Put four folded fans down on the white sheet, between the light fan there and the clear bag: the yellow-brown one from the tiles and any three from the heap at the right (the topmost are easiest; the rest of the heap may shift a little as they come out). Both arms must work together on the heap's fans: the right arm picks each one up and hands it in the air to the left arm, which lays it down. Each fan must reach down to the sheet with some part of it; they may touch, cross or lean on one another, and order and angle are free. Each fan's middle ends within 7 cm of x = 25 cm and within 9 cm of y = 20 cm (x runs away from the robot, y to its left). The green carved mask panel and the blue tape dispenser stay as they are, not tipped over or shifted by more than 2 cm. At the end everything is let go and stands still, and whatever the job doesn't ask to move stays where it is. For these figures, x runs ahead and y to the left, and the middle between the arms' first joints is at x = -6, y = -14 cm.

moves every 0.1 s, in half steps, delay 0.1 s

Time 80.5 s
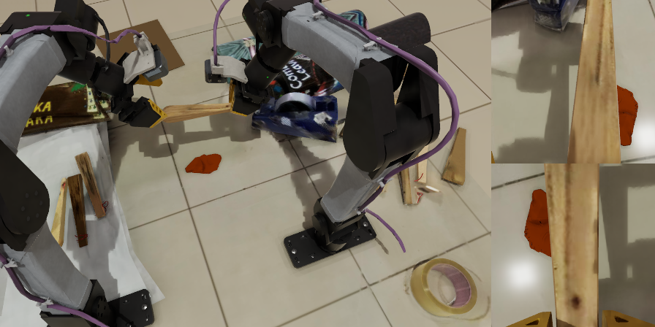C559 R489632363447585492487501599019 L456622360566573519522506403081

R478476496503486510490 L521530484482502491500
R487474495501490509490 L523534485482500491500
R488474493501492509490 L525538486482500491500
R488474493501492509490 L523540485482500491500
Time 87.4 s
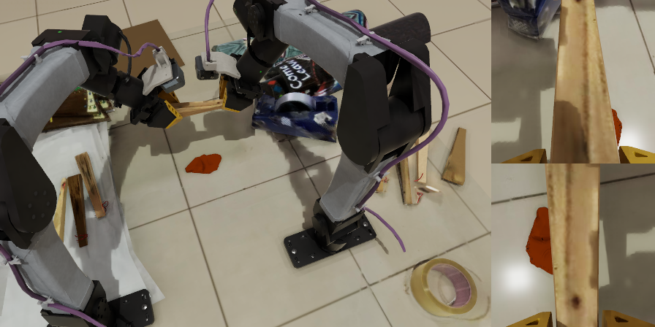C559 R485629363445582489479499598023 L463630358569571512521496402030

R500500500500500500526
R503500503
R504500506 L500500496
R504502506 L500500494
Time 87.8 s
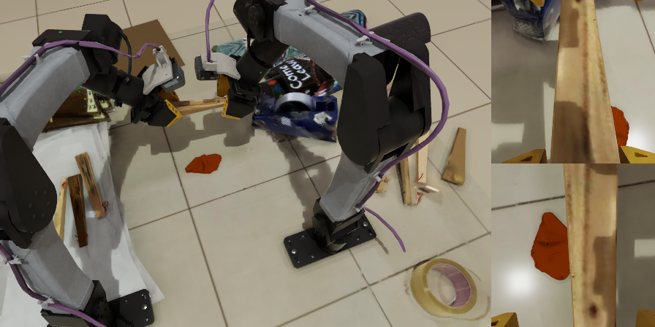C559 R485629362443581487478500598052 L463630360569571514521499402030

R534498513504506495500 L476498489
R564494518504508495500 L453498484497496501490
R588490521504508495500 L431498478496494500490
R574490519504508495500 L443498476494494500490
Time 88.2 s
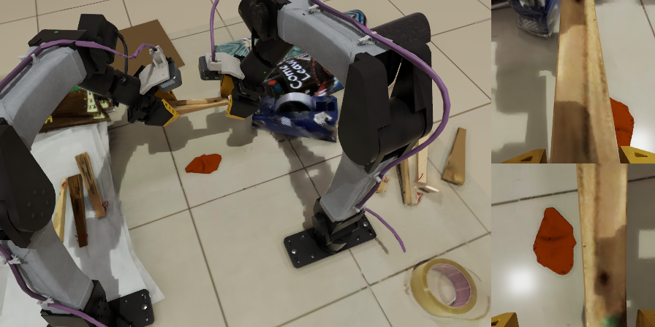C559 R489629363443581487479501598052 L460630360569571516521501402030

R574494509504514495500 L445500464492490499490
R578496502503524497500 L447500454493484497490
R581496501503528497500 L445496454494480498490
R590496506504536495500 L438482461503474499490
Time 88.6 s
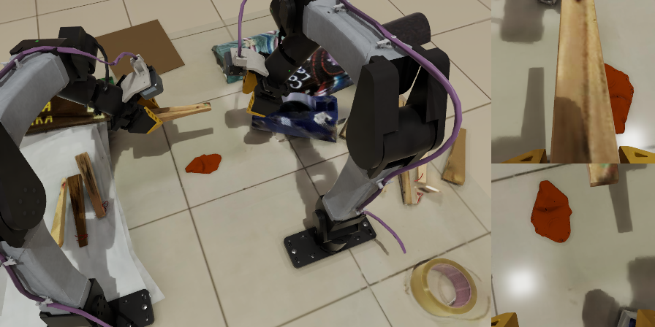C559 R500628364442581492487501599052 L450635357567572516528496404030

R587500507504540495500 L441476469507468498490
R574504507502534494500 L456478475507472498490
R578502508502538494500 L453484478504468500490
R584502510502540494500 L448488480504466500490
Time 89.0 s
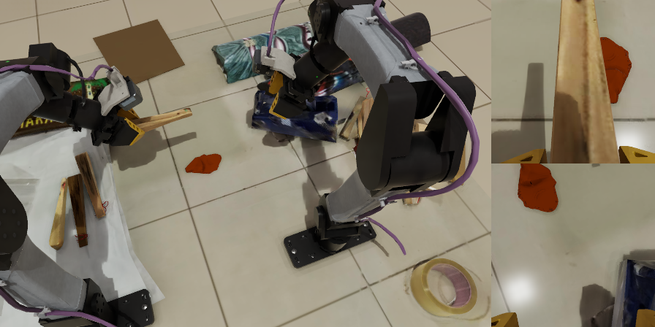C559 R512628363441581503504499600052 L441635352565572525539496408030

R576504507500538494500 L452488480502468501490
R579502506500540494500 L448488480504466501490
R583504506498542495500 L445488481504464500490
R577506506498538495500 L454490480504468500490
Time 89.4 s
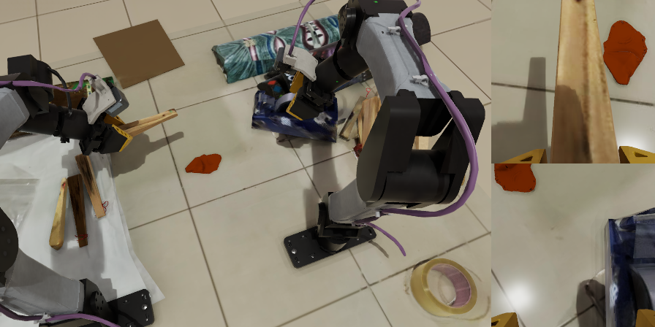C559 R523628364443581515522498598052 L434637350560572534552497415030

R580506503498540495500 L448490480504466500490
R584506500498542495500 L445490481504464501490
R575504500498538495500 L453488482504468501490
R578504497498540495500 L447490482504464501490
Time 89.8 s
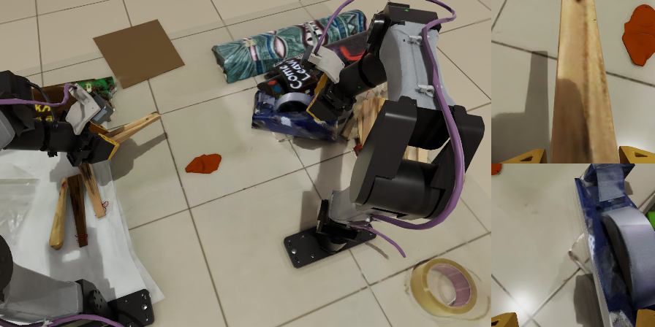C559 R535628364447581526541498591052 L426639346554573542565497424030

R585506496495542496500 L446492479504462500490
R576506497495538496500 L451492482503468499490
R578506493495540496500 L447492482504466501490
R582510486495542496500 L443494481504462501490
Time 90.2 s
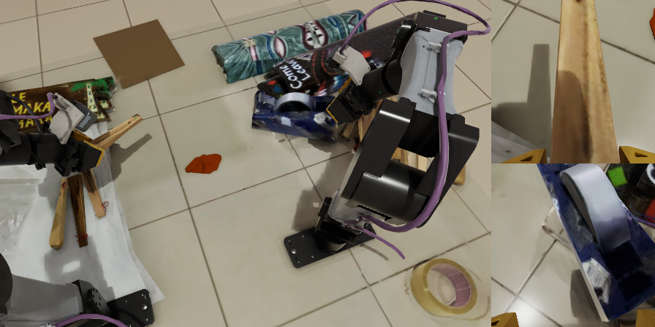C559 R546629364452581535557498582052 L418641343547573550576496435030

R571508488495538496500 L454494480504468501490
R575508483497540497500 L446492479504464501490
R578510480497544497500 L441492482506462502490
R568510483498538495500 L451492483506468502490
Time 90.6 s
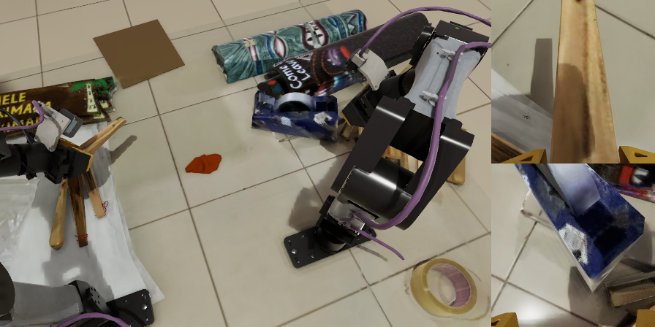C559 R556630362458581542570499571052 L411643340538574556585496447030

R572510480498542495500 L447492482506466502490
R580512475498546493500 L441494480506462502490
R572510480498540493500 L451492482506468502490
R574512474499542491500 L445492481505466504490
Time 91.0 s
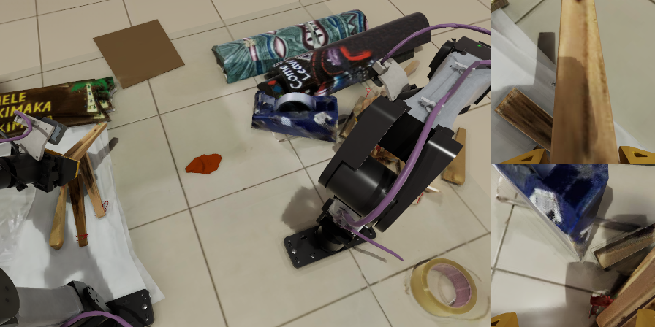C559 R564631357465581548583502556052 L402645337529574561592496461030

R579516468499544491500 L441492482505462504490
R571514471499540491500 L451492483506468502490
R571514465499540491500 L447494482506466502490
R573516455499544491500 L442494483505464504490
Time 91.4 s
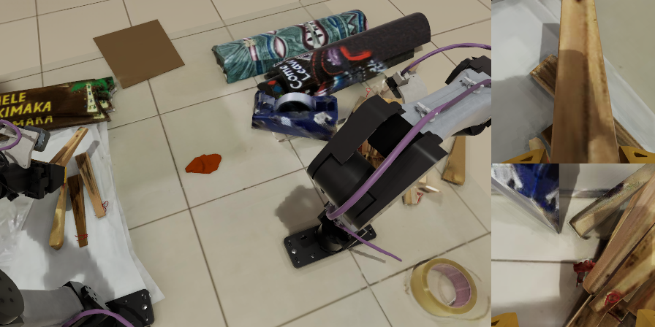C559 R572634352474581553591503541052 L395647334520574564597496474030

R565516458499540491500 L449492483505468504490
R565516452499540491500 L443492481507464505490
R567518448499540491500 L439492481507462505490
R563516453497536490500 L445490481507466505490
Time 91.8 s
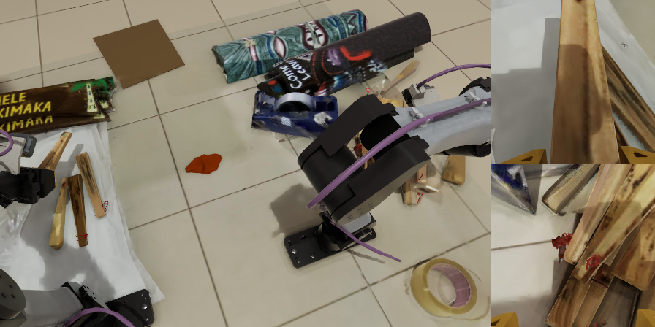C559 R578636344484580557597503522052 L388650331511575566599496488030

R564518449497534490500 L442502483506466507490
R565520446498534489500 L444514483506466507490
R567522442495534490500 L446518484505466504490
R558526449495524490500 L457520490505474504490
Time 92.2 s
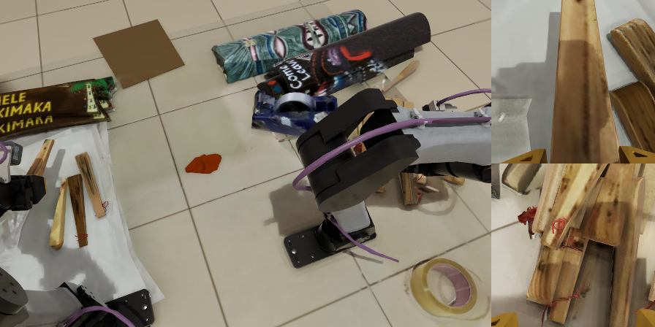C559 R585639336495580560600504503052 L381653328500575566600497503030

R550526459495514490500 L467520498505482504490
R545532461495510492500 L477522498503486503490
R541528466495506492500 L481518499503488503490
R539524470495506492500 L481510499505490504490
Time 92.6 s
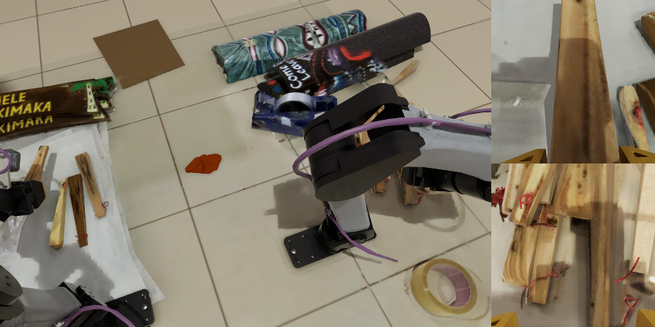C559 R590642331500580560600503495052 L378657327496575566600497509030

R536522473495504492500 L481508499505490504490
R533520474496504494500 L484506498504490501490
R531520475496506494500 L486508497504490501490
R529520475496506494500 L486508497504490501490
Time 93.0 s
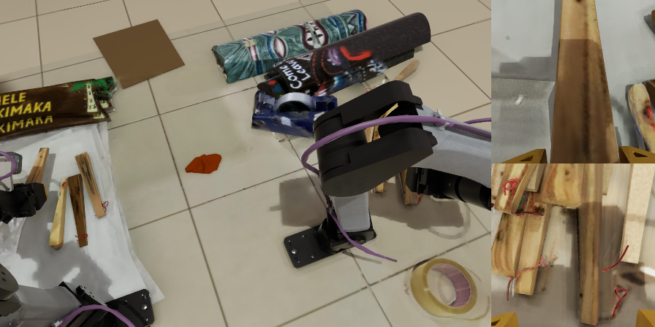C559 R592644328502580560600503494052 L377660327495574567600498510030

R529520475494506493500 L486508497504490501490
R527516478493504495500 L486504497504492501490
R523514483493504495500 L486498497504492501490
R521512484493504495500 L488496498502492501490
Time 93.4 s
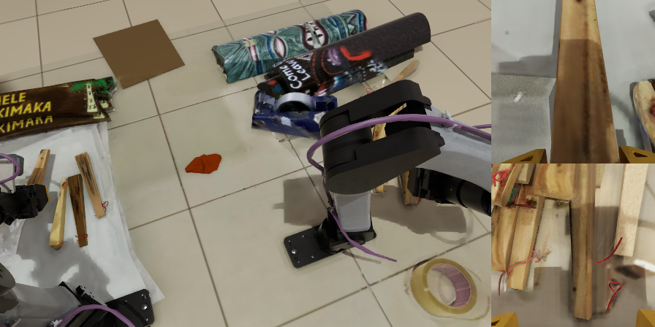C559 R593646327502580560600502493052 L377661327494574567599498510030

R521510484493506495500 L491496496502492501490
R521510484493506495500 L491496496502492501490
R521510484495506496500 L491496496502492501490
R519510484495506496500 L491496496502492501490
R518510486495506496500 L491496496502492501490
R518510486493504495500 L493496497502494501490
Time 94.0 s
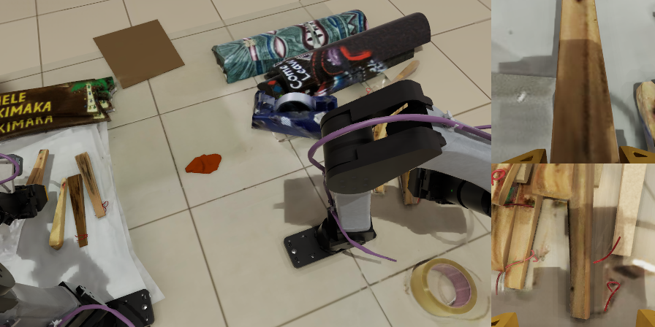C559 R593646327503580560600502493052 L376661327494574567599498511030

R520510486493504495500 L494496498
R520508486493504495500 L496494500
R520508486493506495500 L497494501
R520508486493506497500 L497494501
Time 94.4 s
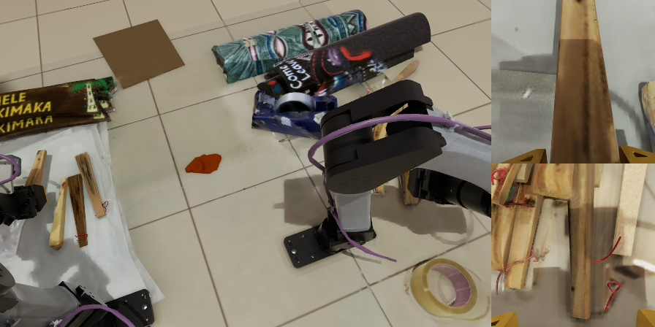C559 R593646327503580560600501493052 L376662327492574567599498513030

R520508486493506495500 L497494501
R518508486493506497500 L497494501
R518508486493506497500 L497494501
R518508486493506497500 L497494501
R518508486493506497500 L498496499
R518508486493506497500 L498496499
R518508487494504498500 L500496500
R516508487494504498500 L500496500
R511506489494504498500
R508504490494502498500
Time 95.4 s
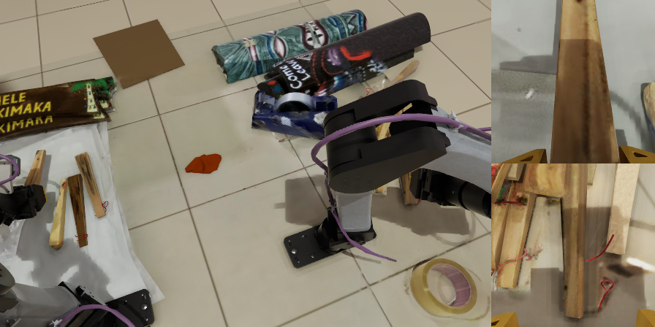C559 R595646326504580560600500493052 L376662327492574567599498514030

R505504491494502500500
R505504491494502500500 L500496500
R505504491494502500500
R505504491494502500500 L502502501
R505504491494502500500 L504508501
R505504491494502500500 L504510500
R505502493 L504512501502502501490
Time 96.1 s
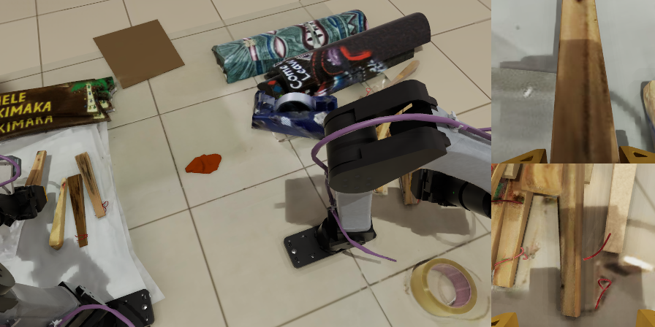C559 R595647326505580560600500493052 L376662327492574567599498514030

R504502495 L503514503
R503500497 L505514504
R503498497 L507520505
L507524505
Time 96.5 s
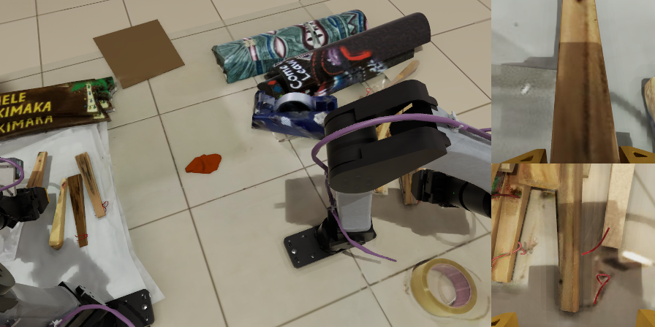C559 R595647325505581558600500492052 L376663326491573568599500514030

L507524505
L509526505
L511528504
L511528504
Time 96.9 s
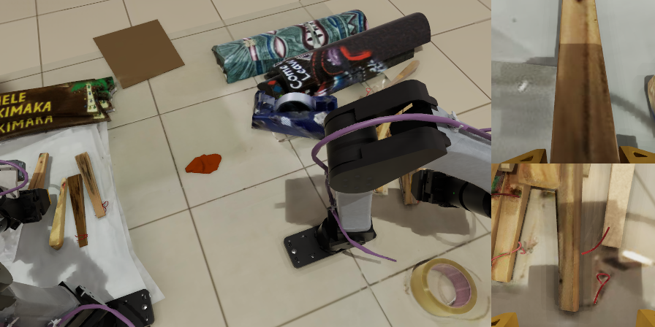C559 R595647325505581558600500492052 L376665326490572568599500514030

L511528504
L509526505
L511526506
L513528505
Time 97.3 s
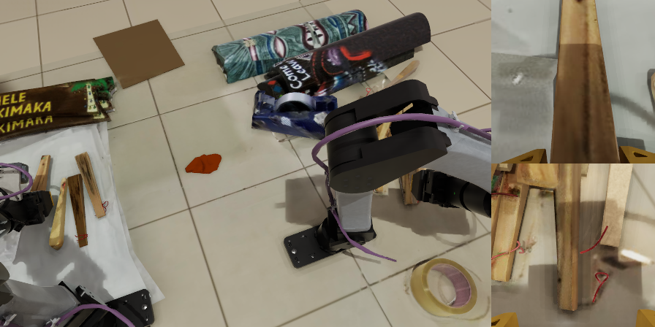C559 R596647325505581558600499492052 L376667326490572569599500515030

L513528505
L511526506
L509524505
L509524505
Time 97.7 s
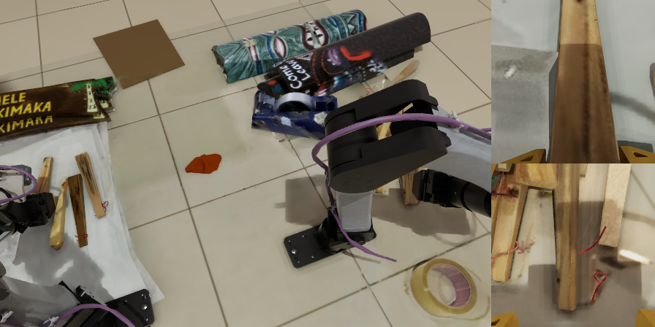C559 R596647325505581558600499492052 L377669326490572568599500515030

L511524504
L511524504497504497490
L511524504497504497490
L511526506497504497490
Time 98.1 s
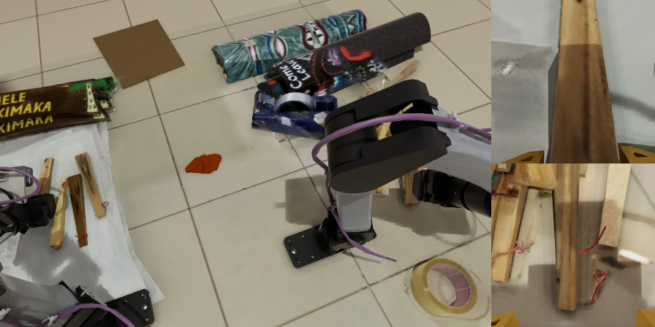C559 R596647325505581558600499492052 L377671326490572569599500515030

L511526504497504497490
L511526504497504497490
L512526502495504496490
L515530501495504496490
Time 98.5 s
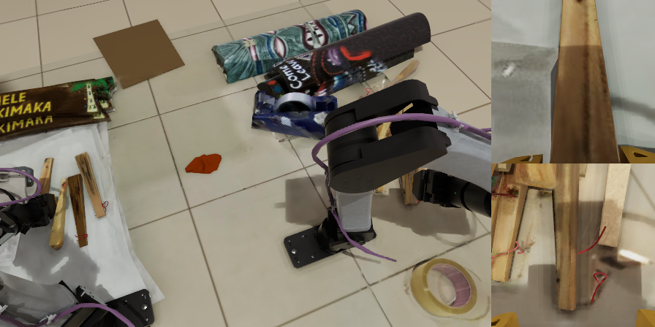C559 R596647325505581558600499492052 L376671327489571569599501515030

L515534499494504493490
L518536498494504493490
L500500500500500500490
L500500500500500500490
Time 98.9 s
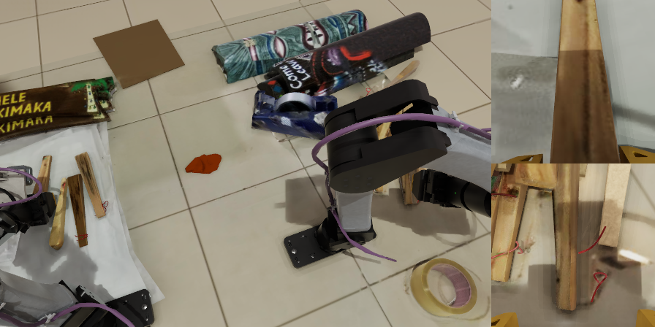C559 R596647325505581558600499492052 L375671328488569571599502515030

hold
L506502502
R496526516 L506502502498502499514
R497552531500504500500 L506502502498502499510
R496576539 L506472496498502499509
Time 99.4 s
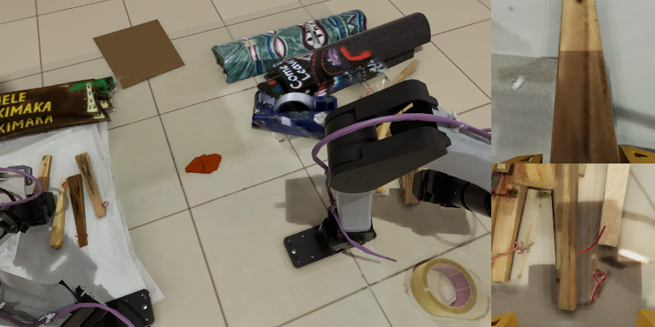C559 R596648326505581558600500491052 L375671328488569571599503515035

R499584542 L506444489
R515558529501504492500 L506442489
R520550520502504490500 L510434497495508496500
R520546514502504490500 L519436501489514489500
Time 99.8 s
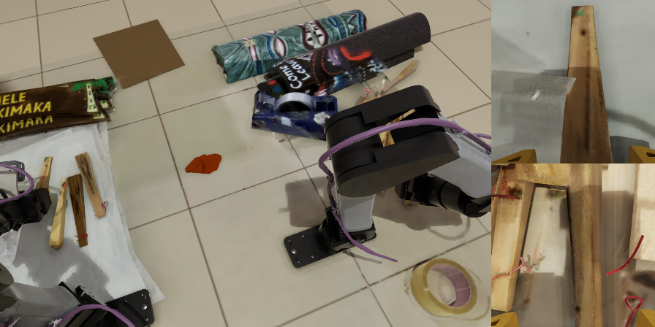C559 R593659330503582558599504489052 L375663327485568572599505516040

R511552515501500492500 L527430502487518489500
R508540514501498492500 L530444501489518489500
R507532509499498491500 L540458500488520487500
R508526507500498489500 L544470502487522484500
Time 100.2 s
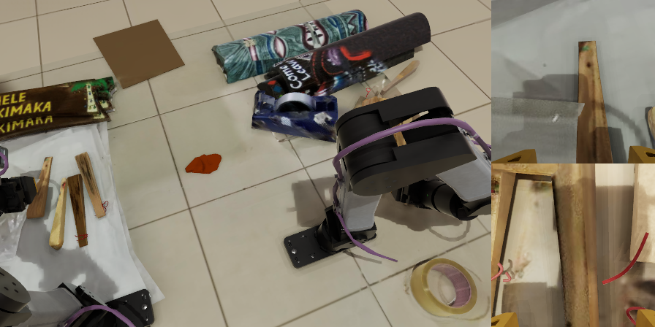C559 R594665331504581558599504487052 L374652328487570571599505513040

R503526508500498494500 L542466507488524487500
R499526508 L541464511491524490500
R499522508500496496500 L539470510493522491500
R497518507500496494500 L538478508493520489500
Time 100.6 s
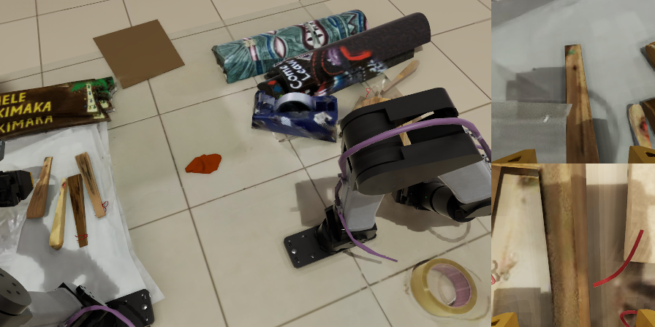C559 R595667331506581558599503487052 L375647328493573568600503508040

R497518507500496494500 L536478507495518492500
R495518507 L533478510497518492500
R497518507 L533478510497518492500
R495518507 L530476511497518492500
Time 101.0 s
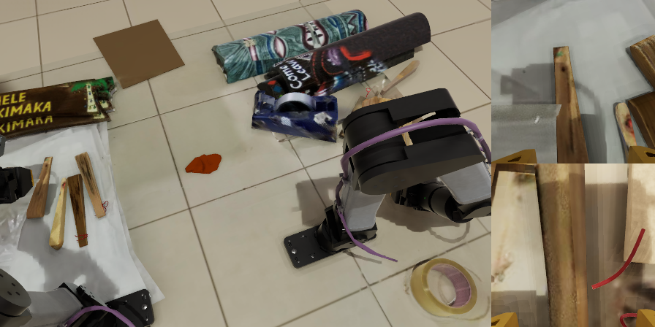C559 R595668332506581558599502487052 L377644329497575566600501504040

R495516507 L528480511498516493500
R493514506 L526488510498514493500
R495512507 L525494507499514491500
R493512506 L525494507498512493500
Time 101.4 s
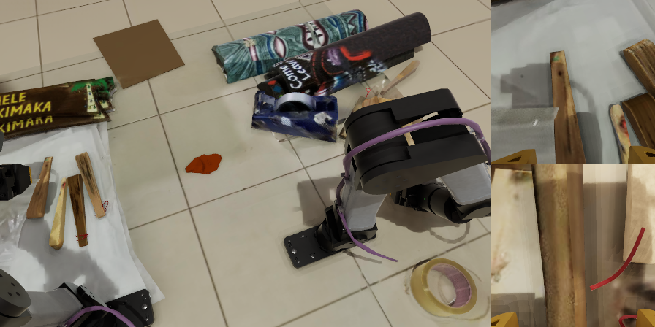C559 R596669332507581558599501487052 L378642329498576565600501502040

R493512506 L522494508500512494500
R493512506 L520494510500512494500
R493512506 L520494510500512494500
R493512506 L520494510500512494500
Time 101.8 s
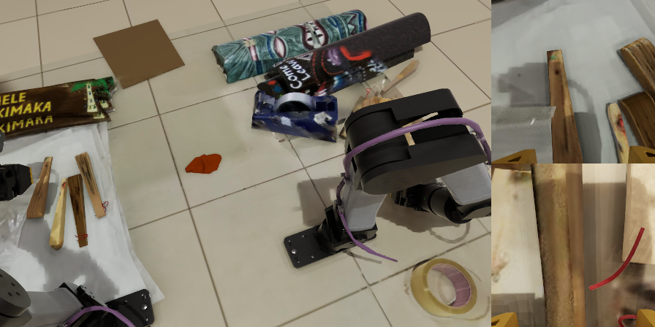C559 R596669332507581558599501487052 L378642329499576565600500502040

R495508507 L520494510500512494500
R500504504 L520494510500512494500
L518496509500510496500
L513502505498506495500
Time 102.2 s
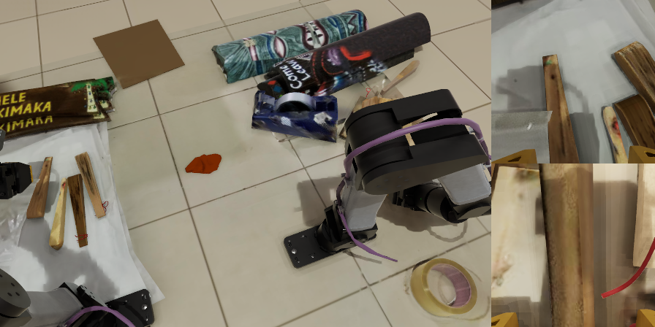C559 R595670332507581558599500488052 L379641330501575566600500499040

L508506501
L504506500
L502504501
hold
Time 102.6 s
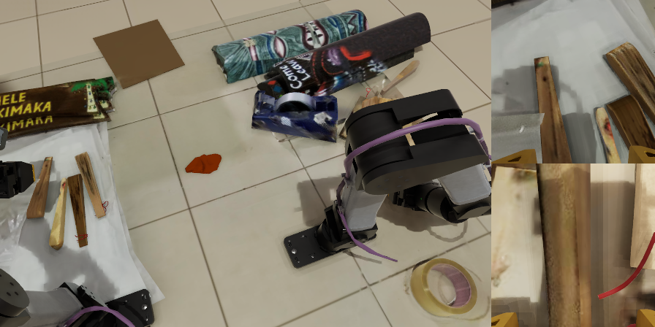C559 R595670332507581558599500488052 L381641330503576565600498497040

L502504501
hold
hold
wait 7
R498502499500500500460
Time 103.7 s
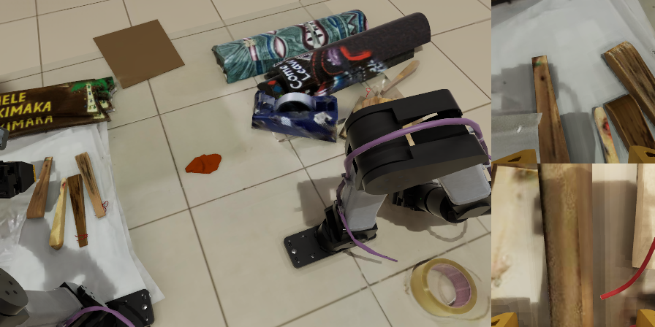C559 R595670332507581558599500488052 L381641330504576565600498497040

R496504500500500500460
R496502500500500500468
R497502501500500500480
R498502499500500500480
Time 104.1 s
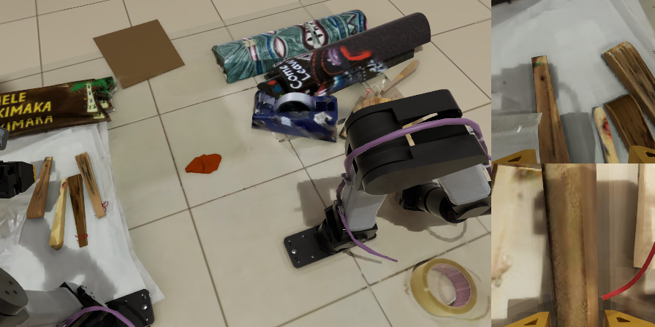C559 R595670332507581558599500488021 L381641330504576565600498497040

R498502499500500500480
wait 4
R496486499 L517494506500510500539
R496470499 L532488512502518501539
R498440499 L545482517503526499519
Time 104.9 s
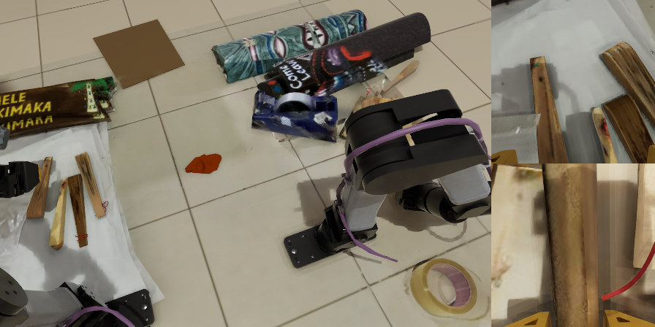C559 R595670332507581558599500488021 L382641331505576565600498495068

R498412499 L549482517503528499500
R502416501 L537486510501520498500
R495414502 L534492506501518498500
R482414502501498509490 L530494505499518497500
